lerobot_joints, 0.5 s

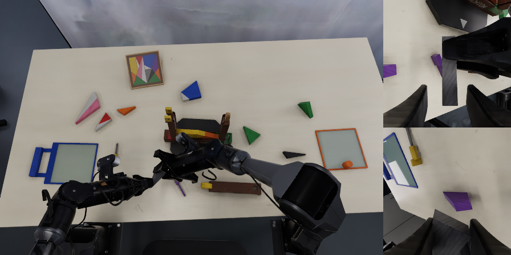R joints 51 107 -55 82 32 0, 187 101 99, -4 73 -68, -35 -65 -68, 31. L joints 0 54 -17 -54 51 24, 147 146 136, 27 -62 -74, 0 -77 64, 34. Camera 7 6 907, 37 0 -93, -3 -100 -1
{"right_j1.pos": 51.4, "right_j2.pos": 106.9, "right_j3.pos": -55.3, "right_j4.pos": 82.1, "right_j5.pos": 31.9, "right_j6.pos": 0.1, "right_grip.pos": 31, "left_j1.pos": 0.0, "left_j2.pos": 54.3, "left_j3.pos": -17.0, "left_j4.pos": -54.3, "left_j5.pos": 51.4, "left_j6.pos": 23.7, "left_grip.pos": 34}

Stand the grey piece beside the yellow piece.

{"right_j1.pos": 51.4, "right_j2.pos": 106.9, "right_j3.pos": -55.4, "right_j4.pos": 82.1, "right_j5.pos": 32.3, "right_j6.pos": 0.1, "right_grip.pos": 0, "left_j1.pos": 1.2, "left_j2.pos": 56.1, "left_j3.pos": -16.2, "left_j4.pos": -56.7, "left_j5.pos": 53.6, "left_j6.pos": 24.8, "left_grip.pos": 34}
